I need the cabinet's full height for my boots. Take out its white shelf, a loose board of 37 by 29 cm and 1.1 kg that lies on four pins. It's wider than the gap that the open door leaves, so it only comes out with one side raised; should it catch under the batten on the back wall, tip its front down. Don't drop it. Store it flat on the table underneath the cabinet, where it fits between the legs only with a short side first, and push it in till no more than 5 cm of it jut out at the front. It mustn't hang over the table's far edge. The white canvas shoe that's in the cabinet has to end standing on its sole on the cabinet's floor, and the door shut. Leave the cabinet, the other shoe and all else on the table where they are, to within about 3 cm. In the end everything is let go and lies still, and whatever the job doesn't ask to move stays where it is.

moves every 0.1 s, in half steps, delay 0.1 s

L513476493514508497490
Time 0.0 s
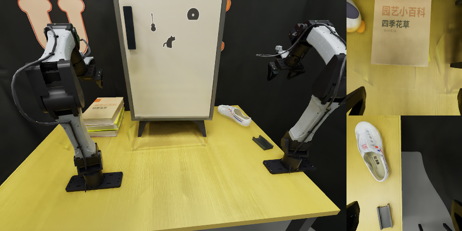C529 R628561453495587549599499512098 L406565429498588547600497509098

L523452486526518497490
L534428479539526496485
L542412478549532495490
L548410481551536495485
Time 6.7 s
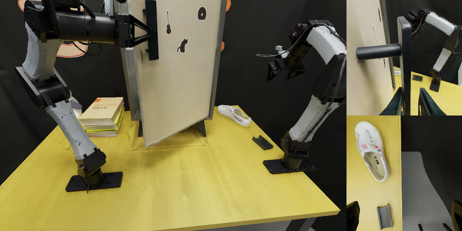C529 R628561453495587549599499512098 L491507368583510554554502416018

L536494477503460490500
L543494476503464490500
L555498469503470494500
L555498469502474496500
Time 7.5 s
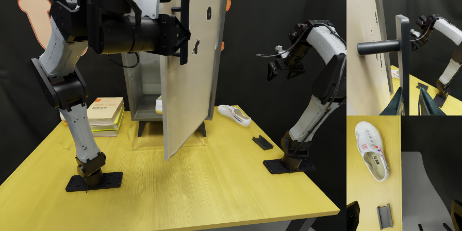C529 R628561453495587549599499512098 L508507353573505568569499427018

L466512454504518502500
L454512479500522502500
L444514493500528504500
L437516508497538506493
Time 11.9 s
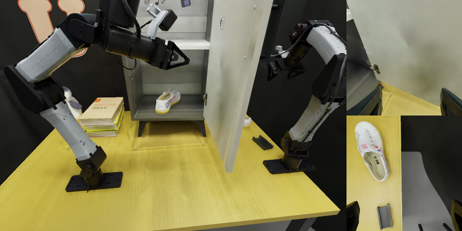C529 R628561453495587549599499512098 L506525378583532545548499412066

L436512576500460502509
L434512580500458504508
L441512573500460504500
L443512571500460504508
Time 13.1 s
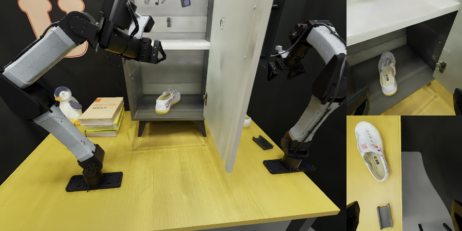C529 R628561453495587549599499512098 L482527407549535580585499448093

L460496534502478500500
L465498529502482502500
L469498525500484502500
L472498521500486502500
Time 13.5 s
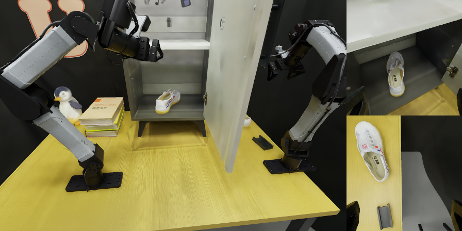C529 R628561453495587549599499512098 L478526411542535584589499455097

L476500520500486502500
L480502520500488502500
L480504520500488502500
L484502517502490502500
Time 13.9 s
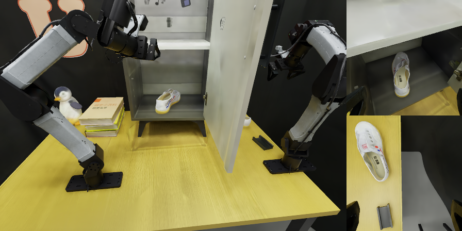C529 R628561453495587549599499512098 L475526414538535586592499460097

L489502511502492502500
L491502507500494502500
L491502507
L491502507
L491502507
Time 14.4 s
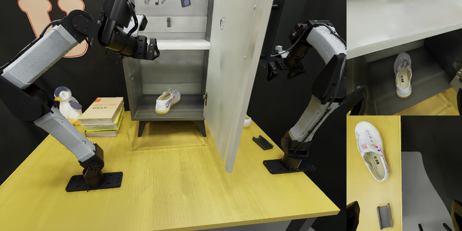C529 R628561453495587549599499512098 L475526414537535586592499461097

L491502505
L494502503
L496502504
hold
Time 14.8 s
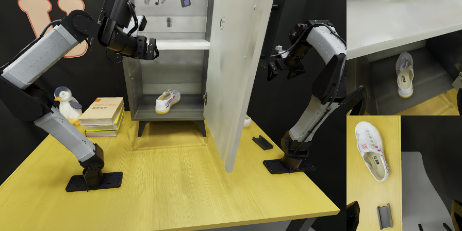C529 R628561453495587549599499512098 L474526415535535587593499462097

hold
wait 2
L510500503501494486500
L518498506501486472500
L523504506498482462493
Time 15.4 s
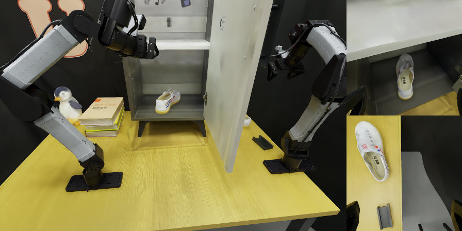C529 R628561453495587549599499512098 L474525416534532588594494466097

L525510507496480457493
L527510507496478455493
L527510507494478455500
L527512507494476455494
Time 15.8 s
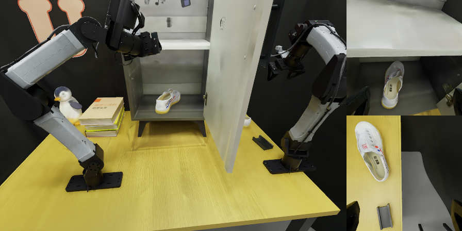C529 R628561453495587549599499512098 L478524417531524592593471476087

L527514507495476453500
L527514507497478453494
L527512507497478453500
L528514505496478455494
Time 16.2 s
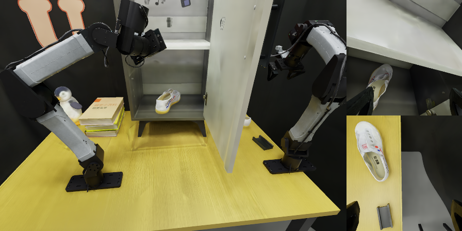C529 R628561453495587549599499512098 L482523419525517595584447487080

L528514505496478455500
L527514507497478453494
L527514509497480453500
L527514509499480452495
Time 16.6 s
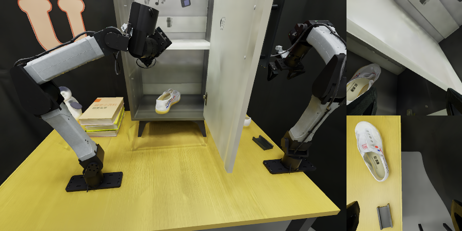C529 R628561453495587549599499512098 L487523421518513598569428497072

L529514509501482452500
L529516511501484454500
L529520513500484456500
L529520513502486456500
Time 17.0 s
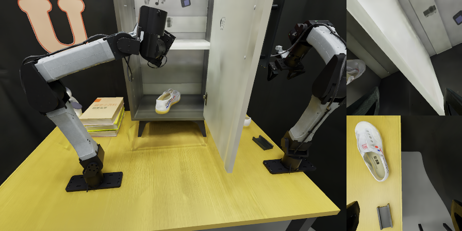C529 R628561453495587549599499512098 L491522423510507599546411501069

L529520515502486456500
L525522514502488460500
L525522514501490466500
L521522514503492472500
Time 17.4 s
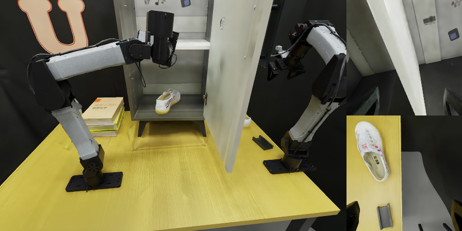C529 R628561453495587549599499512098 L495522425505502600521402501069

L519522514503492474494
L517522514502492478494
L519522514500494480500
L517522512500494484500
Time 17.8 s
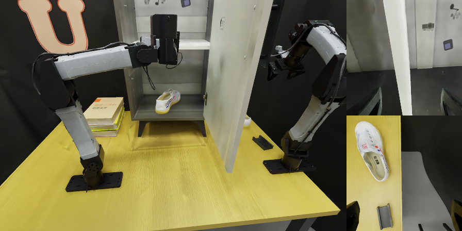C529 R628561453495587549599499512098 L497523427500499600505400499064

L513518507501498490500
L508512503501500494500
L504512502
L506514503
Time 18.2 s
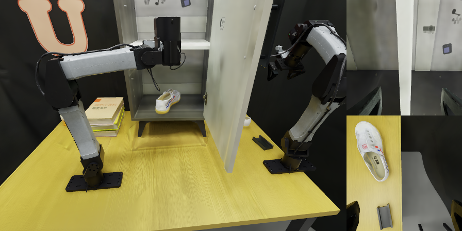C529 R628561453495587549599499512098 L498523428498499600499400499064

L506514501
L506514501
L506510501
L504506500
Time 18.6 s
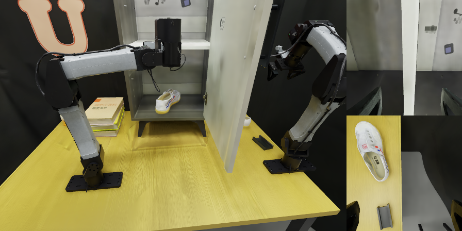C529 R628561453495587549599499512098 L498525428498499600501400499064

hold
hold
hold
hold
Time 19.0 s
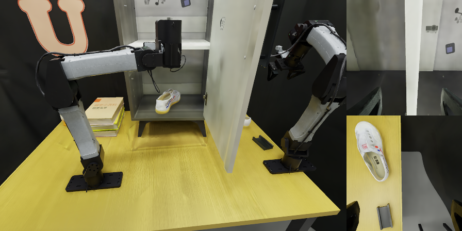C529 R628561453495587549599499512098 L498525428498499600501400500064

L501498526
L501498552
L503498571500502500494
L511492573500504498494
L511482569503506494494
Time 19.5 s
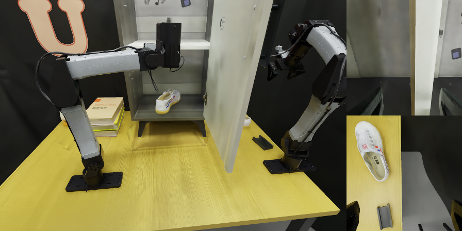C529 R628561453495587549599499512098 L497528439495501600504400501058

L509476567503508494500
L510476543503508494491
L512476519503508494492
L512476501503506494500
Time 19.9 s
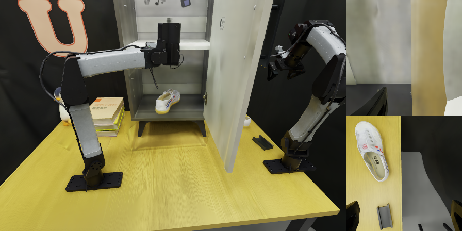C529 R628561453495587549599499512098 L497528448496501600503400501048

L508478499503504494500
L506480501502502496500
L506482501
L504486498502502496492
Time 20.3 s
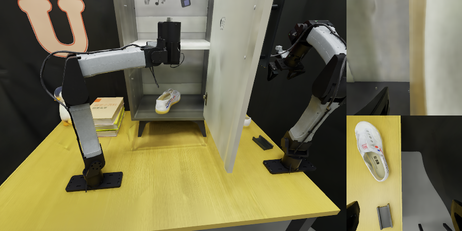C529 R628561453495587549599499512098 L498526448497500600502400500048

L502492498502502498492
L502496498
L502496498
L502496498
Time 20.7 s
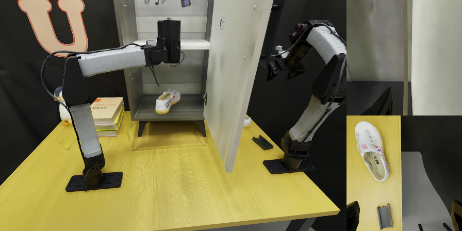C529 R628561453495587549599499512098 L498526448497500600501400500040

hold
L500498500500502500479
L500498500500500502479
L502498498500502502491
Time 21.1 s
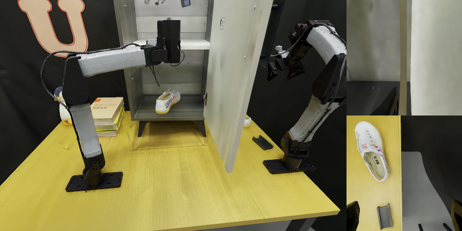C529 R628561453495587549599499512098 L498525448498500600500400500019

L500500500
hold
hold
L500500500500500500480
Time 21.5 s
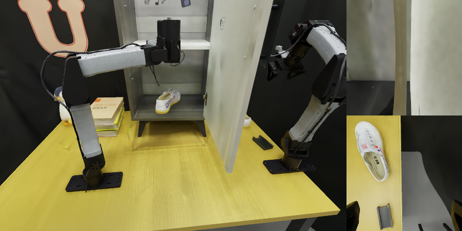C529 R628561453495587549599499512098 L498525448498500600501400500019

L500500500500500500480
L500504500500500502485
L500504500500500502485
L500504500500500502485
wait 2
L500502496504500502490
L501502492510500501490
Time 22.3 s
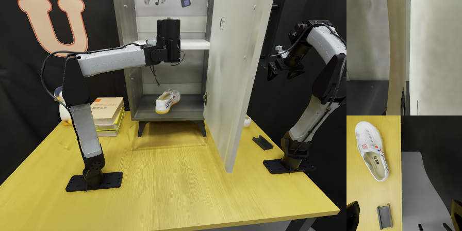C529 R628561453495587549599499512098 L498525448498499600500400499016

L499500490514500503490
L495500487514500503490
L495496485514500503490
L496494483514500503490
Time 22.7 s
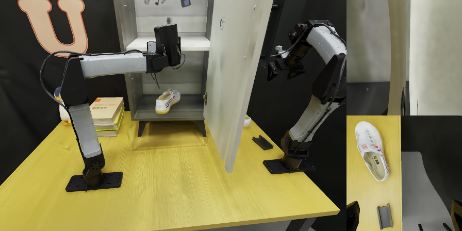C529 R628561453495587549599499512098 L498525448498490599500400490016

L496488482509498507490
L496480482505498513490
L496474482504498517490
L498466482504498518490
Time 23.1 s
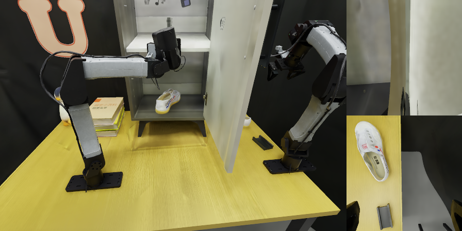C529 R628561453495587549599499512098 L498525448497487599500401487016

L498458480504496524490
L498450480505496529490
L500438478505496535490
L502430478504494539490
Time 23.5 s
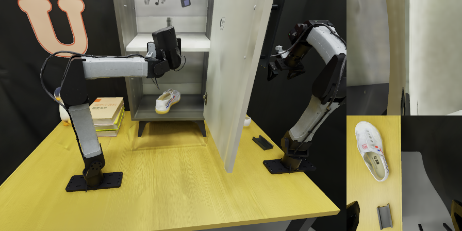C529 R628561453495587549599499512098 L498524447496487599504401487016

L502426476504494541490
L504426476504496541490
L504438478503498532490
L504450480504500524490
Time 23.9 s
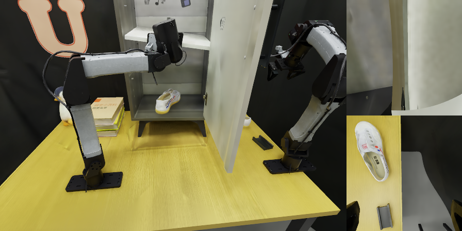C529 R628561453495587549599499512098 L498518446494487599518402488017

L504460482504502518490
L504462482504504517490
L504464482505504515490
L504464482505504515490
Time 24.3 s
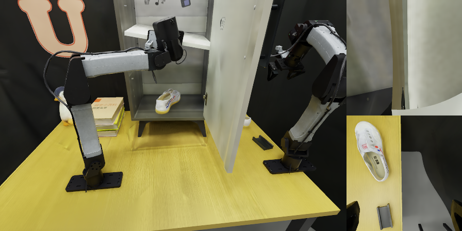C529 R628561453495587549599499512098 L498517446494487599519403488017

L504466484505504515490
L504468484505504513490
L504468484505504513490
L504468484505504513490
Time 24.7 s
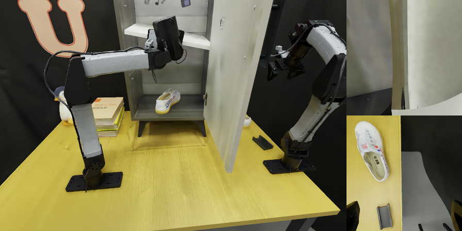C529 R628561453495587549599499512098 L498517446494487599521403488017

L504472484505504511490
L503476486503504508490
L503478488503504506490
L503478488504506504490
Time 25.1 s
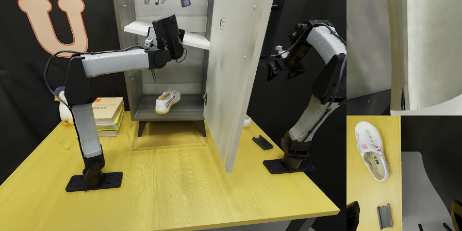C529 R628561453495587549599499512098 L498516446494486599524404488017

L503480488504506504490
L501480488504506504490
L505470488501504510490
L507460489500502518490
L509454489500502522490
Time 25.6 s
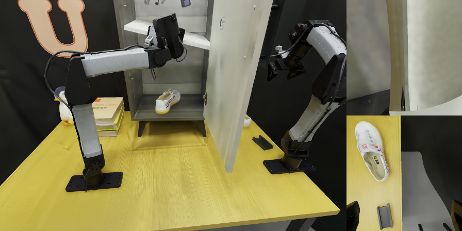C529 R628561453495587549599499512098 L499514445493487599527404490017

L511452491500502522490
L511452493502504518490
L509436493508508501490
L483414486513506489490
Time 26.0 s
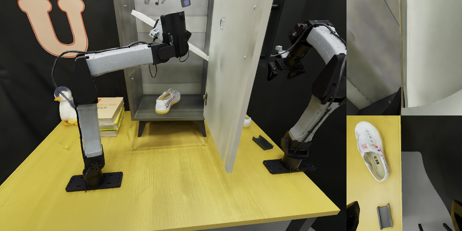C529 R628561453495587549599499512098 L504518446494493600555417498016

L464398480516504481490
L452398475516502479490
L448402475516502481490
L446408475516502481490
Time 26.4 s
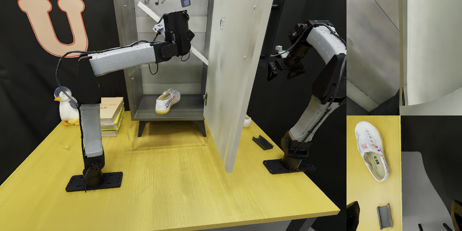C529 R628561453495587549599499512098 L504515446495493600564423497016

L440408474516502481490
L436410472518502480490
L433410469518502480490
L427414469518502482490
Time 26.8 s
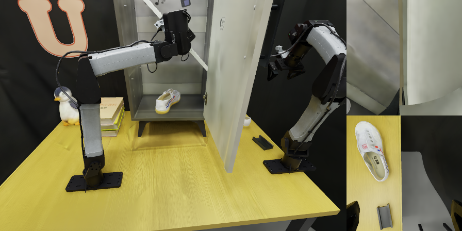C529 R628561453495587549599499512098 L505514446497491600572431496016

L421418468516502483490
L419418468516502483490
L419414468516502481490
L423414470517502474490
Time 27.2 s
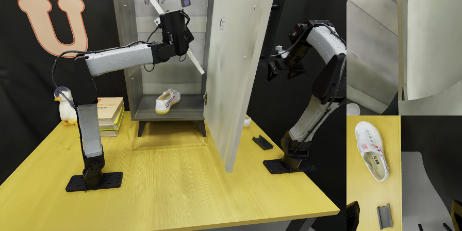C529 R628561453495587549599499512098 L503514444498490600581441496016

L428416473515504465490
L432420475516504461490
L434424475514504459490
L432424477514502457490
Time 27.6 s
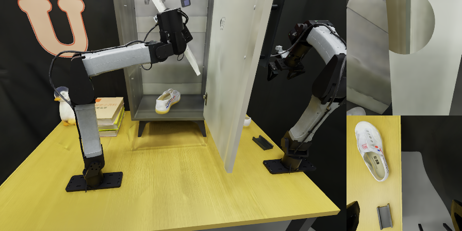C529 R628561453495587549599499512098 L502513444499490599584445495016

L432420477514502455490
L436424478514502457490
L446438479511502465490
L461458486507502475490
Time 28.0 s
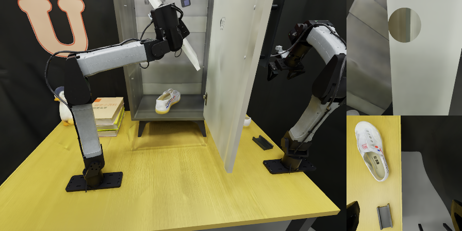C529 R628561453495587549599499512098 L496505441498485599576435491016

L482484496503502486490
L505504507
L523516510
L529516509499506508490
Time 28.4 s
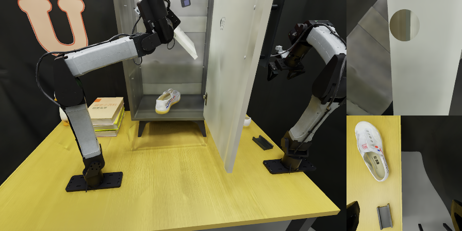C529 R628561453495587549599499512098 L490501440495483598569428491016

L529516509499506508490
L527516509499504508490
L523516508497504506490
L516512506
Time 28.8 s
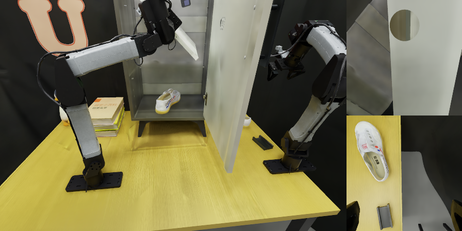C529 R628561453495587549599499512098 L493503441497483599571430490016

L506502501
L494494497
L486490495
L486490495500496496490
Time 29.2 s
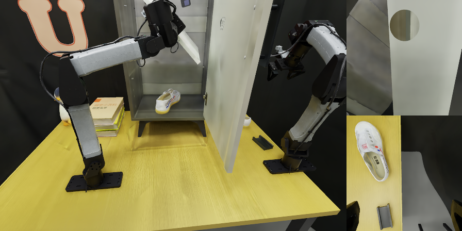C529 R628561453495587549599499512098 L496504441500484599572432489016

L486490497500496496490
L485484466494494499490
L484478438488494503490
L480468414482494502490
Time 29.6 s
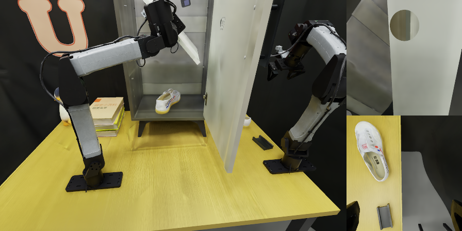C529 R628561453495587549599499512098 L496506439498489599576435494016

L477460427488496495490
L463460428489496487490
L453474425485494490490
L447486428482490494490
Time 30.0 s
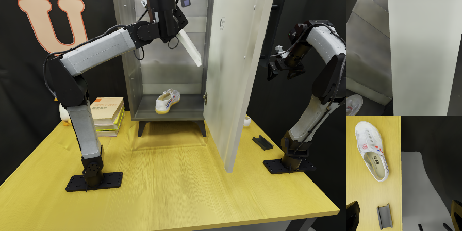C529 R628561453495587549599499512098 L497503425506498600581441494016

L443492426483496486490
L443502430482498482490
L453508451488492481490
L462512456492492477490
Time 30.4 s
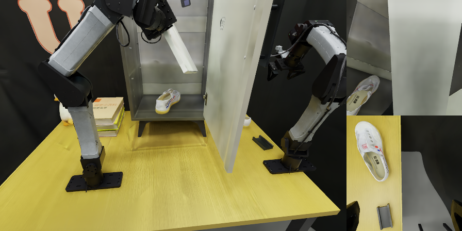C529 R628561453495587549599499512098 L490504411520515597583445491016

L459518452496496483490
L452516459500494496490
L441510464503498492490
L423510466507498495490
